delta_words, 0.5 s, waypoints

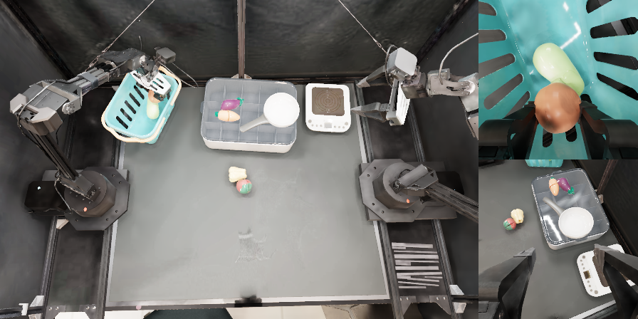R 281 698 416, -74 62 25, 30 -3 95, 71. L -286 1002 606, 3 100 4, -81 0 59, 46. Camera 1069, 0 94 35, 100 0 0

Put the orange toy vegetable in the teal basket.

R right 0 tipaway 0 L left 1 down 3 tipnear 2 tipleft 1 open 12
